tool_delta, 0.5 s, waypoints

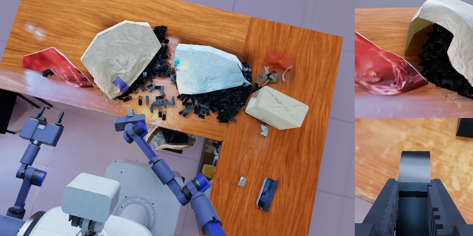R -256 1307 150, -13 87 47, 99 7 14, 14. L -574 1077 138, 23 33 92, 97 1 -25, 82. Camera 1671, 0 99 10, 100 0 0

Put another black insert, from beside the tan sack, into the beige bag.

R421656443478482527494 L500500500500500500500
